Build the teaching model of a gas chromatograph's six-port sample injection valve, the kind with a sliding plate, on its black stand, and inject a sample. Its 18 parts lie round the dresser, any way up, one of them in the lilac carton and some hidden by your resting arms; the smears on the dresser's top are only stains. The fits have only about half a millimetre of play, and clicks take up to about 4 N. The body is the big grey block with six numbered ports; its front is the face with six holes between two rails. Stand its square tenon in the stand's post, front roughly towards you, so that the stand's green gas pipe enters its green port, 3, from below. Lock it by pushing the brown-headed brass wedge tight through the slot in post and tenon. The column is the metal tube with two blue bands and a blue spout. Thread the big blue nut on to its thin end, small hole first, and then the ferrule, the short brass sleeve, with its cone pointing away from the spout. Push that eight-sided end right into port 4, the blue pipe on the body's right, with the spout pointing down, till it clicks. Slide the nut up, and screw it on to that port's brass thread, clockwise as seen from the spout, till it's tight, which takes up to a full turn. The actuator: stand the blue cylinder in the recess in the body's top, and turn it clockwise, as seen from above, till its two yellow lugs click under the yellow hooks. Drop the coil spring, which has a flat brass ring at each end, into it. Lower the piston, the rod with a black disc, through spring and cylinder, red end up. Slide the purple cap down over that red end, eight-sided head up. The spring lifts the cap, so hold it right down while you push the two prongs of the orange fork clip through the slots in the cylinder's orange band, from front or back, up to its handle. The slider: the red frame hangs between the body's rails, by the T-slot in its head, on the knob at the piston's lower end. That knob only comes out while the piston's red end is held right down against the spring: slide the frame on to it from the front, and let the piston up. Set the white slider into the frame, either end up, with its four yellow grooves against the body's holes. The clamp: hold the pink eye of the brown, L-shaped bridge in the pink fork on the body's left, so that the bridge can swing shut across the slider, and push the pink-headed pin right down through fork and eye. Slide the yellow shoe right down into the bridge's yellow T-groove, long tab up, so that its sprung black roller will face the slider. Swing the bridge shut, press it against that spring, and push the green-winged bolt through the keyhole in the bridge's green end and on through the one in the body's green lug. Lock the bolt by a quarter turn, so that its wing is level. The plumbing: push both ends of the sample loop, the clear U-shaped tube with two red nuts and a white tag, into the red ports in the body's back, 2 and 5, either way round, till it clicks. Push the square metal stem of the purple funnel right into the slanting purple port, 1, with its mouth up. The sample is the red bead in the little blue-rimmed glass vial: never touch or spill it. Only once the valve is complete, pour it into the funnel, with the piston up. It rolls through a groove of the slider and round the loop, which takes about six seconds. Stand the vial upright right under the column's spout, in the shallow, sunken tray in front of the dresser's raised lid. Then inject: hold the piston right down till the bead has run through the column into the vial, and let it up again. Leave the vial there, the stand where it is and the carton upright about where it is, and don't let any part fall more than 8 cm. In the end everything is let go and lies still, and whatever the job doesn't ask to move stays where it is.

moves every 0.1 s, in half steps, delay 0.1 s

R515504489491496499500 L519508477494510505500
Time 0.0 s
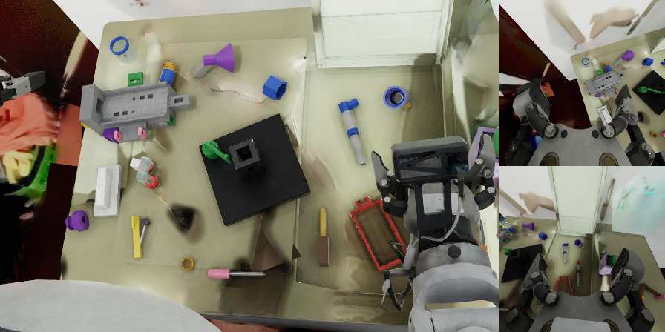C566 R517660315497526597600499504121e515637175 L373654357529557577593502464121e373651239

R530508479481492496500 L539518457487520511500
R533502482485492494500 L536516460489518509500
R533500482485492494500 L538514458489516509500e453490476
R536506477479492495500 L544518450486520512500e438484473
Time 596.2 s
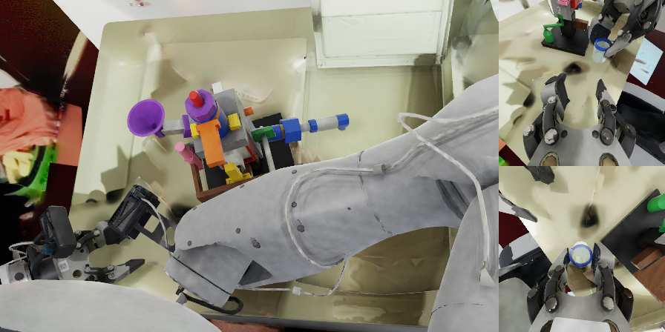C566 R431697295458587526554501584041e527606288 L409696293582540541547494412050e324598270

R500498503e458440527
R500498503e456440523
Re453442518
Re451444514
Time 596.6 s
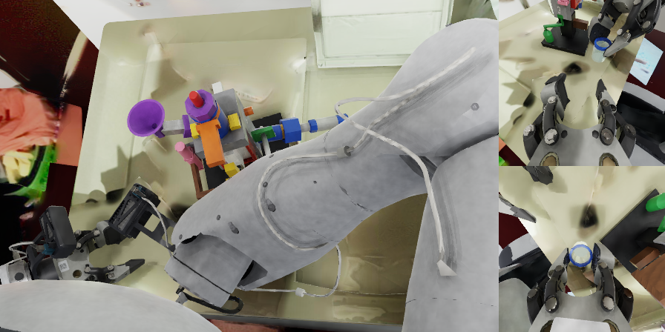C566 R432697295458587526554501584041e520595293 L409696293582540541547494412050e324598270

Re447444511
Re445446507
Re443448503
Re441450499
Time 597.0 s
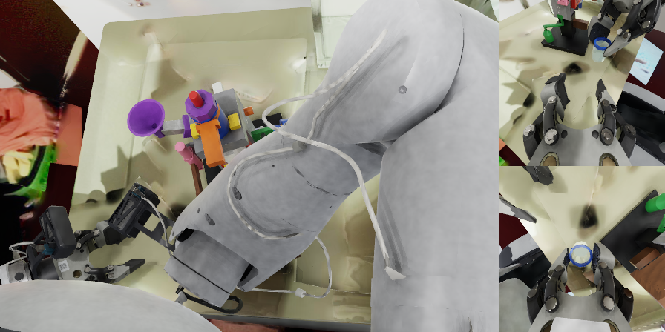C566 R432697295458587526554501584041e510584295 L409696293582540541547494412050e324598270

Re458466497
hold
hold
hold
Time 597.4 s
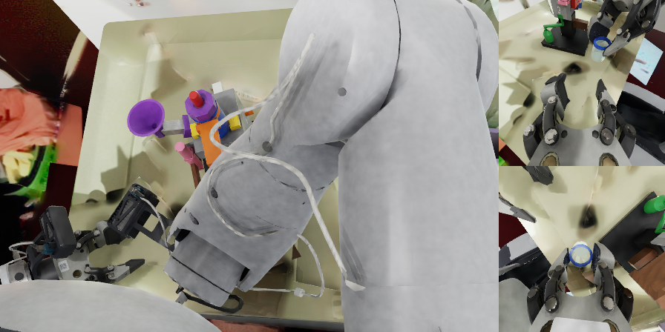C566 R432697295459587527553500585041e503578295 L409696293582540541547494412050e324598270

hold
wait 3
R527492490503494502490 L506484505496502505460
R554486480506488502490 L513466507495502511460
R573486474507488500490 L518452513495502511462
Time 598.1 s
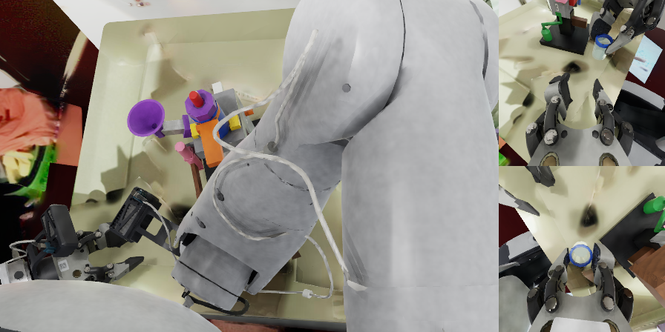C566 R434696294456586526550499586041e505577295 L409695293581543540547494412029e323596269

R545490486504494501490 L513468509495502506480
R546490484504492501490 L512468511497502508495
R556484481508488503490 L511464508493504513500
R573484474506488502490 L518452513495504511500
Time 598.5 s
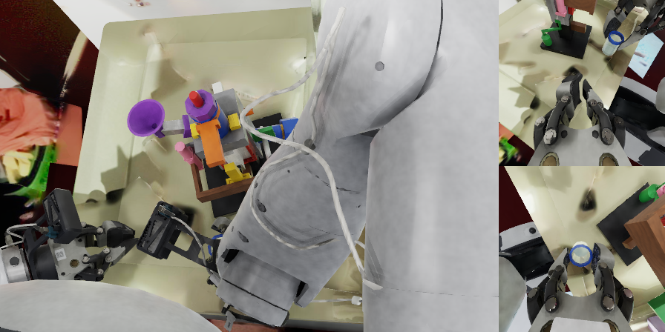C566 R445693290453584527543495590041e510572294 L412688294578552536545493411000e320589265

R548490485504492501490 L512466511498500506500
R548490485504492501490 L512466511498500506500
R554484480508488503490 L513464509495502511500
R572486473506488502490 L519452514495504511500
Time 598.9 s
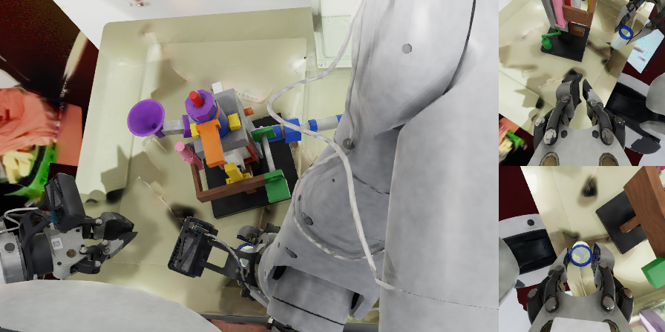C566 R455690285449582526536492593041e515568293 L414682295574559532544493411000e317584259

R548492485504494501490 L513466512497502508500
R549490486503494500490 L512466514498502506500
R557484482506488502490 L513462509495504511500
R572484478504486501490 L519452514496504512500
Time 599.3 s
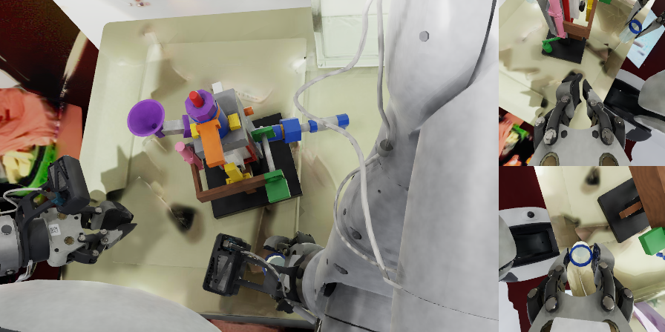C566 R466687281445580525529489595041e519564291 L416675297570566527543492410000e316582256

R548492488503492500490 L515466511498502506500
R550490496497492498490 L515466511497502508500
R560482496490484497490 L515460511492502514500
R568482505492484494490 L522450514495504511500
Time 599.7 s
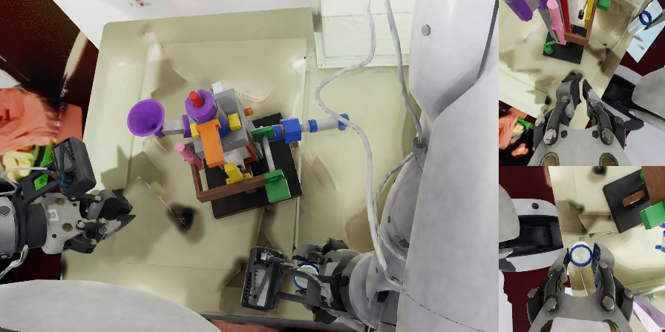C566 R476685277443580518520492598041e520558289 L418669298565573523542491410000e316580256

R555484523485484489490 L524444515495506514500
R542486528475484487490 L525438516492506519500
R532486545475484487490 L534430522493506520500e524486562
R529490546473486486490 L536432526492504521500e535484575
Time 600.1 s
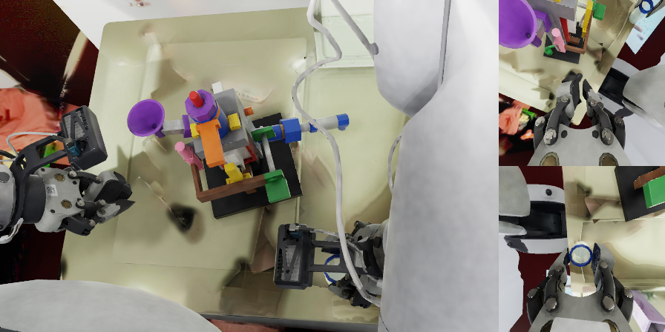C566 R486682279447585498509508599041e515549285 L423658300556582515541489410000e319577263

R537498554484486481490 L540440524492502519500
R549502558492488477490 L538444530493500520500
R538502540496492485490 L525462523496500512500
R537510531515498489490 L528460526496500512500
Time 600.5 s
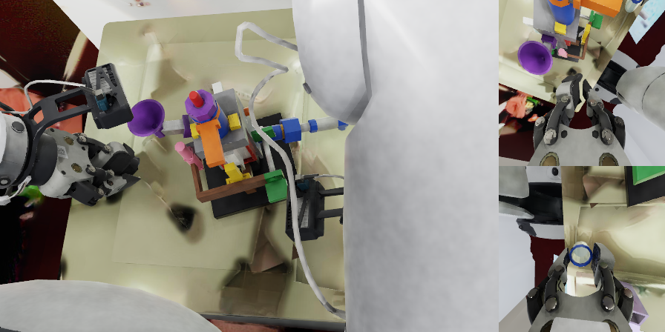C566 R494681288459589483503520598041e509547285 L429647304544590509542488410000e328572278

R544520524531502488490 L533454526490498520500
R543528529531504491490 L546448536493498520500
R539534538529502494490 L546454538494496518500
R524528528520502497490 L530470527498496513500
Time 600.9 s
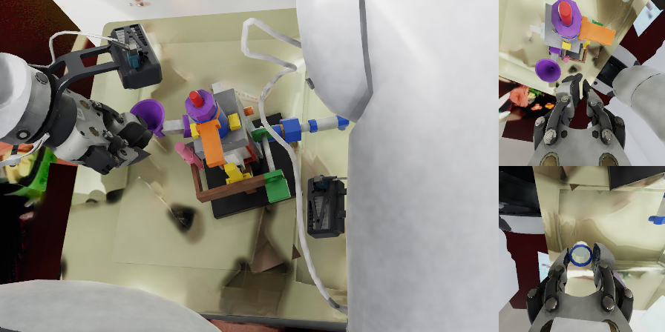C566 R502685296465594502504499600041e510548285 L436639309531595503545488412000e339566289

R511528533507498500490 L527474524497496510500
R502534551504494505490 L526474522493496513500e552486530
R502540566506492505490 L534470527496494512500e559482531
R503528540505496504490 L523482516498496506500
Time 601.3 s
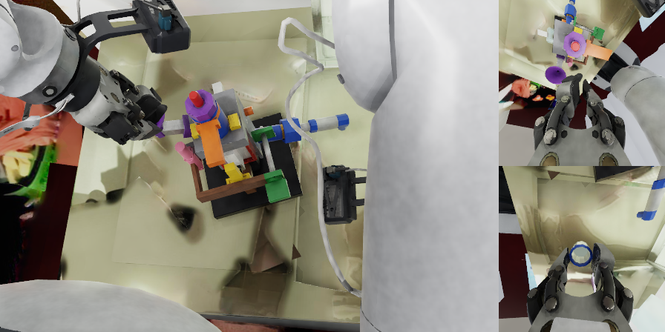C566 R505691304464593508502492600041e513554288 L441634313522598500549489414000e350561296

R495526538498494506490 L522482518499498509500
R490532552494490508490 L526476522495496514500
R490536569497490508490 L536470526495494514500
R494524543499494504490 L522480518497496508500e545464503
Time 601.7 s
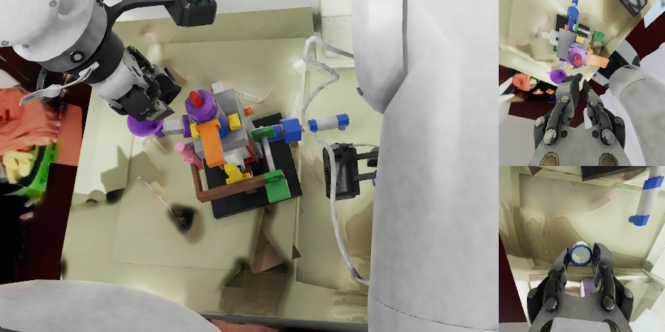C566 R504697314460591505497494600041e514563292 L446629317514599497552490415000e360558300

R494526543498494506490 L517498515498496506500e537466500
R490532552494490508490 L513508517499496509500
R490536565497490508490 L518512516499496509500
R493526544499494504490 L512508511
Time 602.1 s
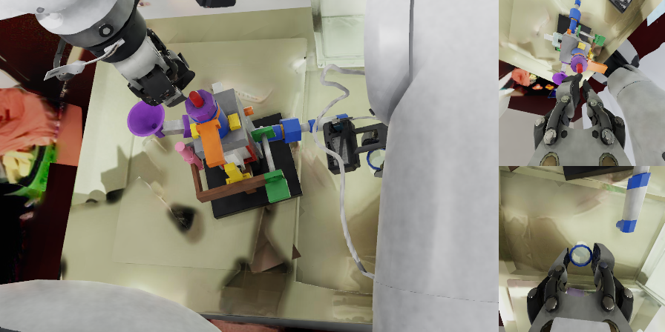C566 R502702324455589499492497600041e515573294 L450629320508600496554492417000e369553301

R495522534498494503490 L505506506e521480495
R495520531496494505490 L504504505499498502500e520474492
R495520534499496504490 L503502510
R495518524499496502490 L504502508500500503500
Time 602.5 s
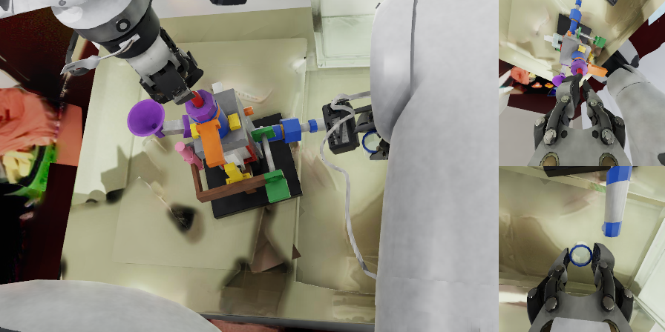C566 R501706331453588496488498599041e516582295 L451630321507600495556492417000e373550301

R496514519499496502490 L504502505
R495510516 L503502502
R497510515500498503490 Le513480492
R498510513 L502502501499498502500e517476490
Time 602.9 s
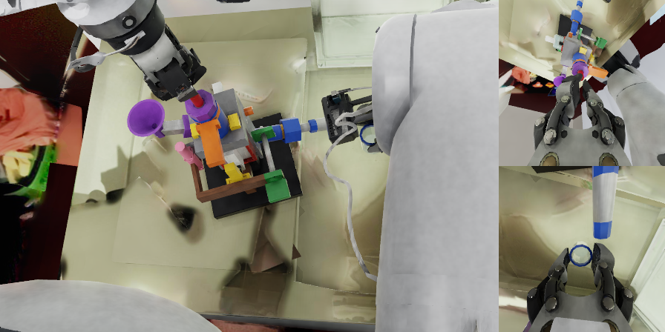C566 R500708335451587494486499599041e516588295 L452631321506600494555492417000e375550301

R501510513499498502490 L500500507
R498508513 L503500507
R499506509 L502500504
R500504503
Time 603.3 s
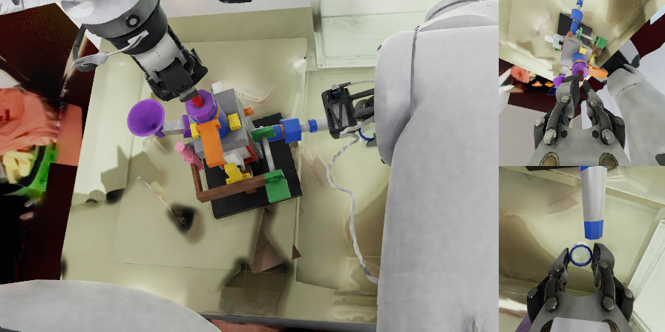C566 R499710337451587493485500599041e516592294 L452631321505600494556492418000e377547300

Le508490496
Le508490496
hold
hold
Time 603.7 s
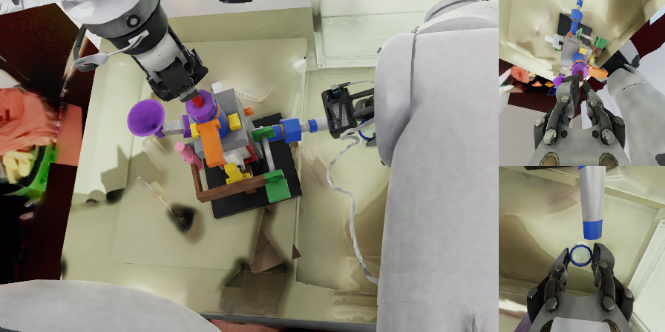C566 R499710338451587493485499599041e516593294 L452631321505600494556492418000e377546299

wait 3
R487500501
R476502502
R468502504
R469502505
